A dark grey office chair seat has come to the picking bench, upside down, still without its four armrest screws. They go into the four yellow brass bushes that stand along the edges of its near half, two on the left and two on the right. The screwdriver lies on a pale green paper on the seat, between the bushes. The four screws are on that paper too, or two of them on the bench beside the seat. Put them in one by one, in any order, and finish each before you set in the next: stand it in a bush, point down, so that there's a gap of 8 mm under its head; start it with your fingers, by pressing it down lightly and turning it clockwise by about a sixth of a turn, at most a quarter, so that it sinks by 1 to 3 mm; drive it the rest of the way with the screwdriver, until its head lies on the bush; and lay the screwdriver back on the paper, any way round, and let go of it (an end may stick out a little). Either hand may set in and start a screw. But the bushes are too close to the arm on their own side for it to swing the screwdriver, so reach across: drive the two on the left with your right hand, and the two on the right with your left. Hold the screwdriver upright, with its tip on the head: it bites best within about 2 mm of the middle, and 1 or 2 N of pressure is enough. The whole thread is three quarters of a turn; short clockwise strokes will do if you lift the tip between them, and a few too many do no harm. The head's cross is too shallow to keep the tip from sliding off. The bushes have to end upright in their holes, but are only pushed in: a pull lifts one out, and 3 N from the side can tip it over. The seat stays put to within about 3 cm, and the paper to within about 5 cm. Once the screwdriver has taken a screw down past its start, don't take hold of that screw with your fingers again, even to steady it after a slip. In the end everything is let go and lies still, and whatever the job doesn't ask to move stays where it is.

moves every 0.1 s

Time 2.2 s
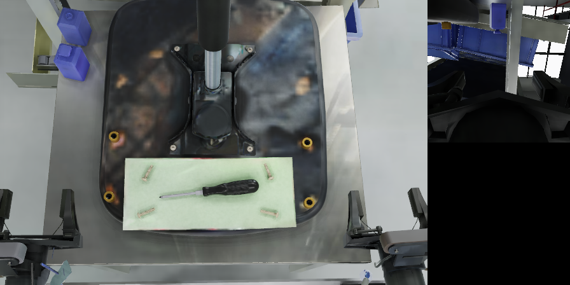C573 R571706293494520598400498495086 L427698293500504600400504500086

R495499502493497502500
R489497504487495503500
R484494507482493504500
R482482510483492504500
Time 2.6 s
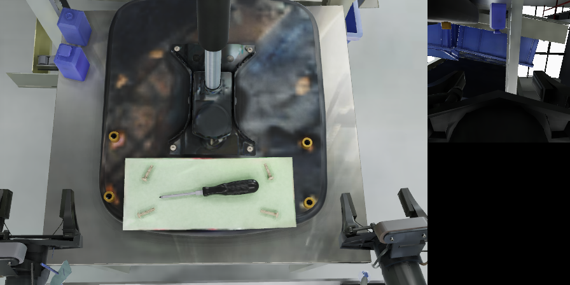C573 R567710294488537592401495490086 L427698293500504600400504500086

R480478513483493504460
R478479514482494505460
R476481515481495504470
R475482516481497503489
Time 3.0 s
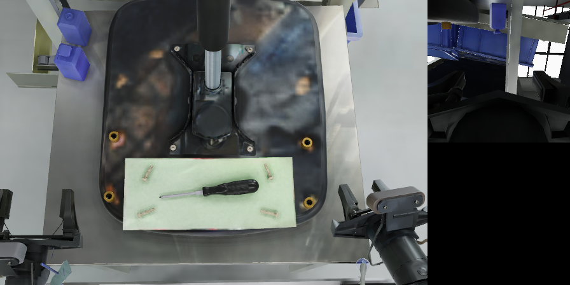C573 R560707296480557579402487484044 L427698293500504600400504500086

R473484516481499501500
R473484517481501500500
R471485517481502499500
R468485516481503497500
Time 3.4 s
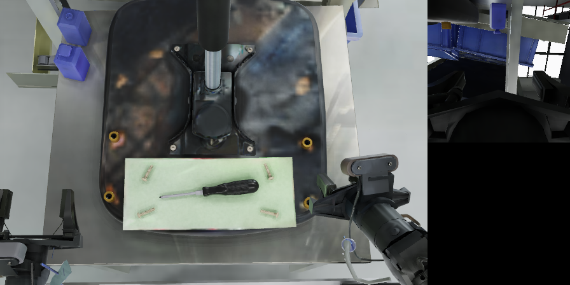C573 R550705300479575563402483487042 L427698293500504600400504500086

R464486514481505496500
R463487513482507494500
R463489511483509493500
R467489509485509493500
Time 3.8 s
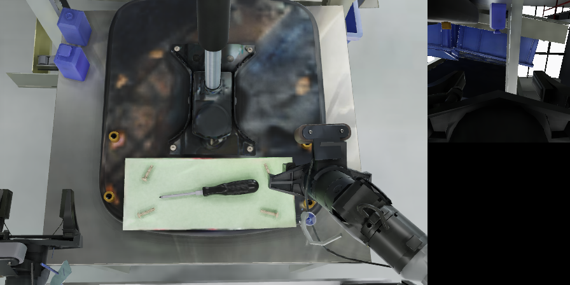C573 R537706303485588546401486495042 L427698293500504600400504500086

R477488506489508494500
R483489503492508494500
R487489500493508494500
R489489500494507495500
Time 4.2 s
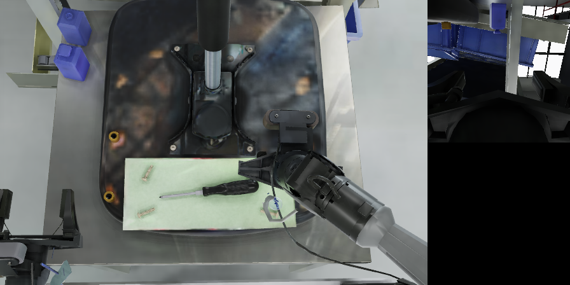C573 R526707305494594534400492504042 L427698293500504600400504500086

R493488500495506495500
R498487499497505496500
R502489498498504497500
R505490498499503497500
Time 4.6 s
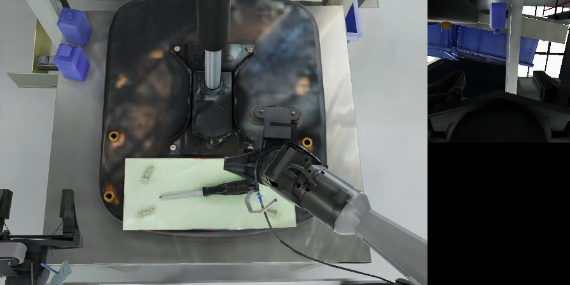C573 R523708306498595530400495508042 L427698293500504600400504500086

R505491498499503497500
R505491499500503497500
R505491499500503498500
R507488499501502498500
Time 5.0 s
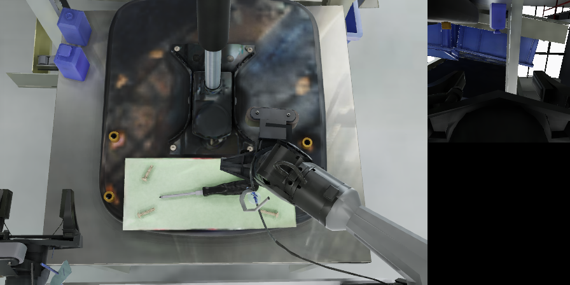C573 R522711305500596527401497510042 L427698293500504600400504500086

R507486499
R507485499
R507484500
R508484500
R508484500
R508485500
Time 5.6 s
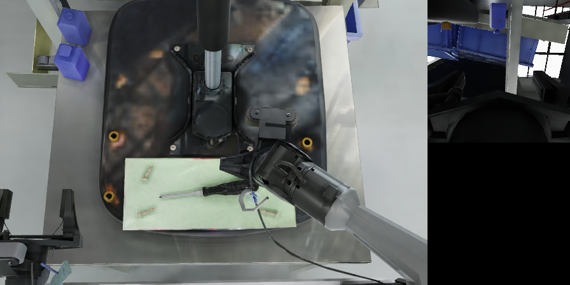C573 R522710305500596527401497510042 L427698293500504600400504500086

R507488500
R505492500
R503496500
R501499500
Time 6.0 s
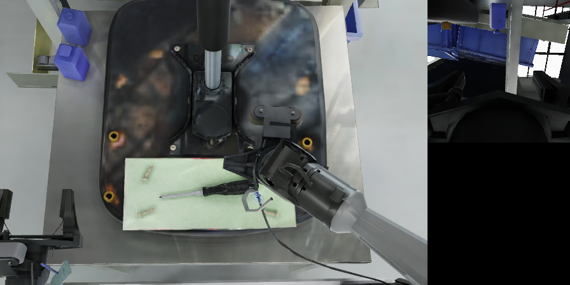C573 R523707305501596529401498511042 L427698293500504600400504500086

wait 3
R500507500499500500500
R500512500
R500516500498500499500
R500515500
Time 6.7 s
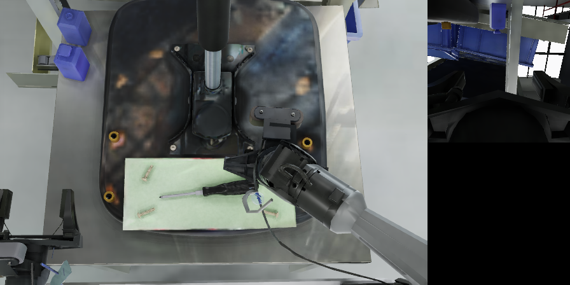C573 R523709305501596529401498511042 L427698293500504600400504500086

R500516501
R500517501
R500518501498501499500
R501517501
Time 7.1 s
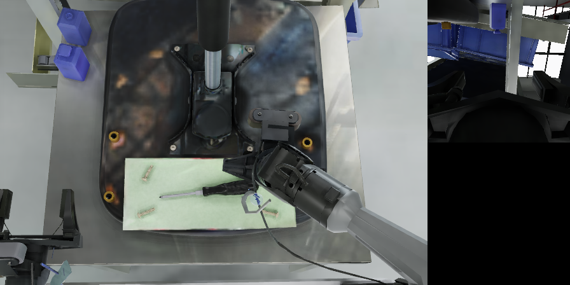C573 R523711305502596528401499511042 L427698293500504600400504500086

R501516501
R501515501498501498500
R501513501
R501511500
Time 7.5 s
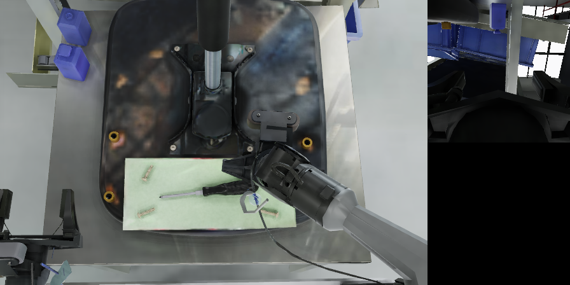C573 R523713305503596527401499512042 L427698293500504600400504500086

R501509500
R501508500
R501508500
R501508500
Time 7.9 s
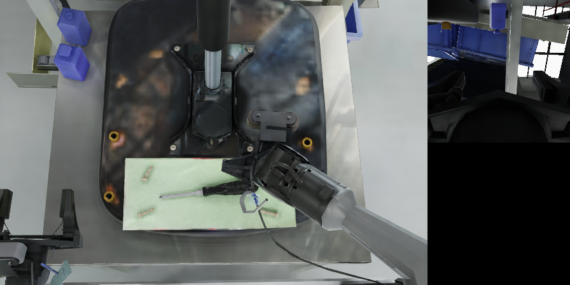C573 R523714305503596527401500512042 L427698293500504600400504500086

R501507500
R501506500
R501505500
R501504500
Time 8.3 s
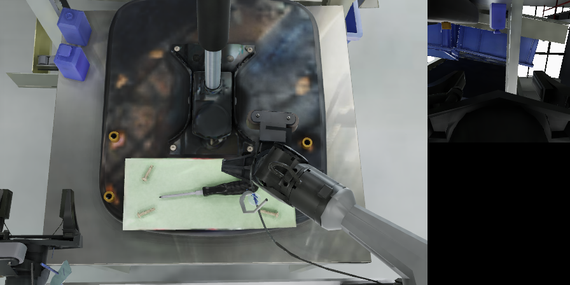C573 R523714305503596527401500512042 L427698293500504600400504500086

R501501499
R501498499
R501499499
R501501499
R501501499499500499495
R501500499499500499495
R502501499499500499494
R502501498499500499494
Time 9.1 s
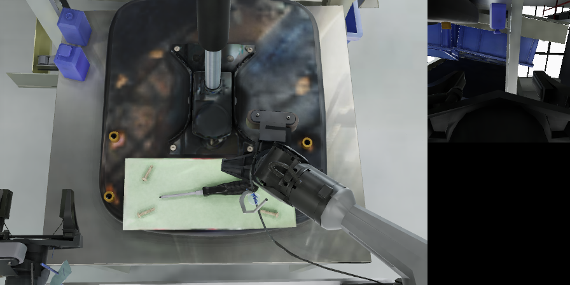C573 R523714305502596527401499512035 L427698293500504600400504500086

R502501498499500499494
R502501498499500499494
R502501498499500499494
R502501498499500499494
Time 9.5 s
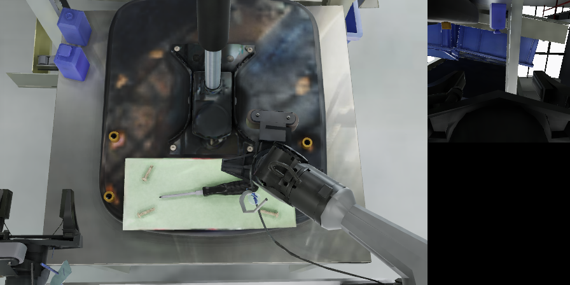C573 R523714306503596527401499512027 L427698293500504600400504500086

R502501498499500499494
R502500498499500499494
R501501498499500499494
R501501498499500499494
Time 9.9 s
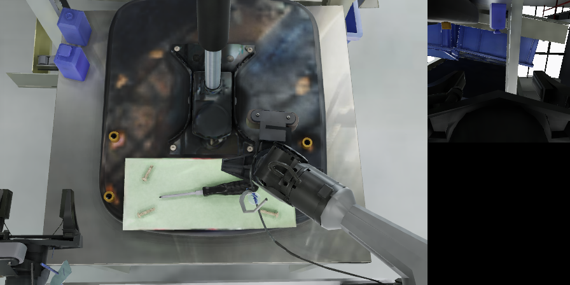C573 R523714306503596528401499512019 L427698293500504600400504500086

R501501498499500499494
R501500498499500499494
R501500498499500499494
R501500498499500500495
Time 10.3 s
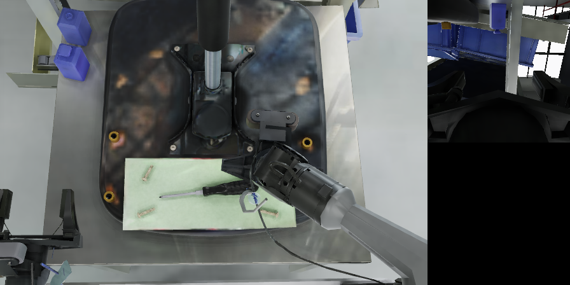C573 R523714306503596527401500512011 L427698293500504600400504500086

R500500498499500500495
R500500499499500500495
R500500498499500500495
hold
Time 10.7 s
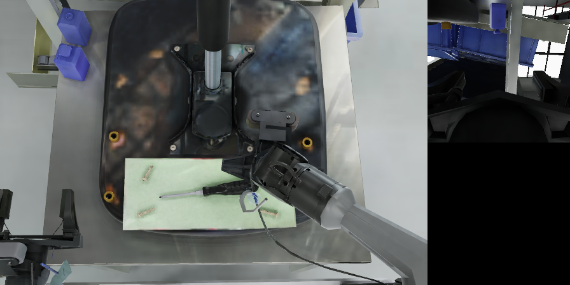C573 R523714306503596527401500512002 L427698293500504600400504500086

hold
hold
hold
R500500499500500500507
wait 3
R500489500
R500478500
R503471504501493500500
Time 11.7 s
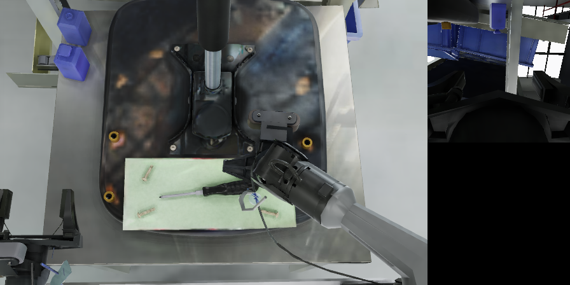C573 R524713304505597524401503512002 L427698293500504600400504500086

R504465511504486501500
R504471511505481502500
R504477509505479503500
R502485505504478504500
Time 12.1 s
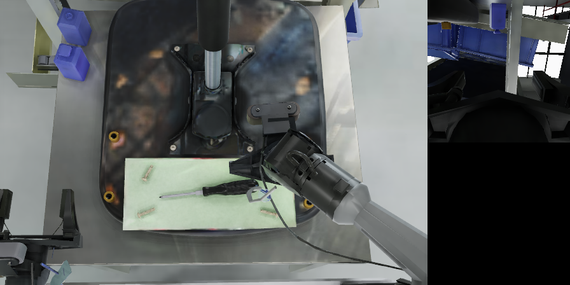C573 R526707305502597523400503493002 L427698293500504600400504500086

R501491503503477504500
R499497502504477505500
R498500502505478505500
R496498504505484505500
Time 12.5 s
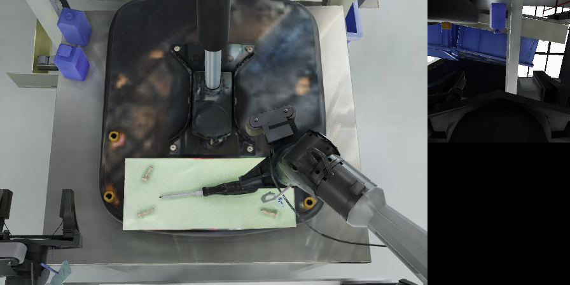C573 R528710303495598520405502469002 L427698293500504600400504500086

R495497506505490504500
R494496507506495504500
R494498507506497505500
R494499507506497505500
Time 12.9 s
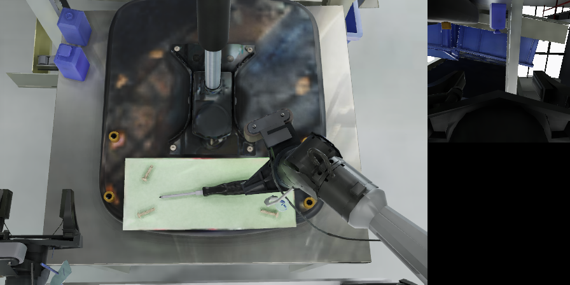C573 R528712303494598519407502463002 L427698293500504600400504500086

R494499507506497504500
R494496507506498504500
R494494508505498505500
R494492508505499505500
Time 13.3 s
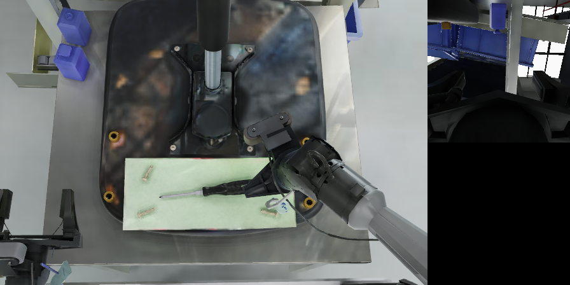C573 R529713302494598519408502461002 L427698293500504600400504500086

R494491508505499505500
R494491508505500504500
R494491508505500504500
R495492507505500504500
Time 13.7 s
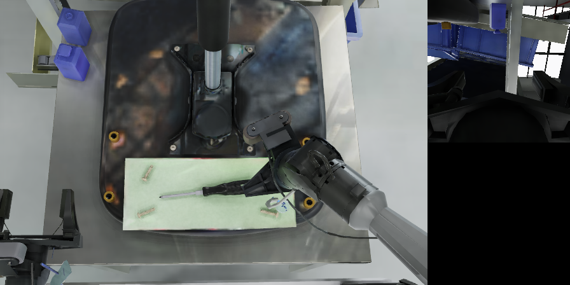C573 R528713303492597521408501461002 L427698293500504600400504500086

R496493505504500503500
R498496504502500502500
R499498502
hold
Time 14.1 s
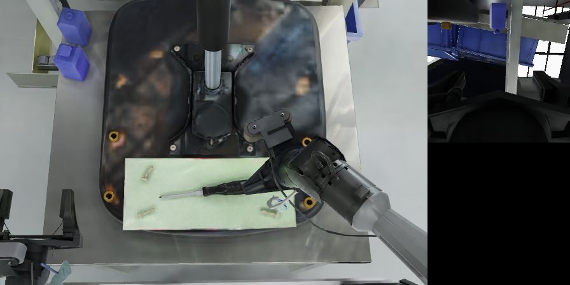C573 R527712304490597523408500461002 L427698293500504600400504500086

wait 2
R499502501
R499505501
R499507500
R500509499
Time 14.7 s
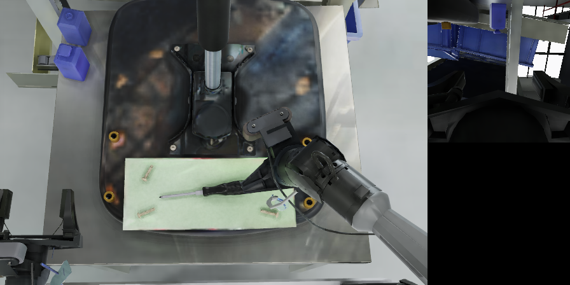C573 R527712305489596524408499461002 L427698293500504600400504500086

R501511498
R502510498499500499522
R502509498499500499522
R502508498499500498513
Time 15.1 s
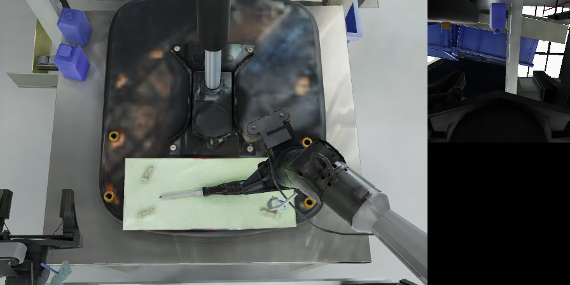C573 R526713305488596525408499460023 L427698293500504600400504500086

R502506498
R502506498
R502506498
R501506498
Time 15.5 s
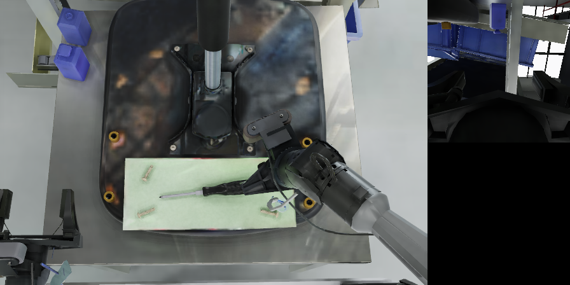C573 R527713305489596524408499460023 L427698293500504600400504500086

R501505498
R500503499
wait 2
R501490500
R502479500501500500500
